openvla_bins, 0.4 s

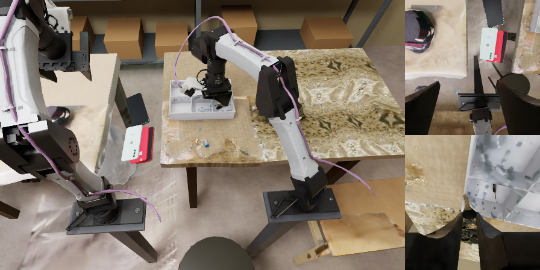R 78 -120 913, 0 67 74, -22 -72 66, 20. L -346 -157 665, -6 9 99, 100 -5 6, 87. Camera 777, 1 -55 -83

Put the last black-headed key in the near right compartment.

133 137 151 120 141 139 41 128 128 128 128 128 128 255
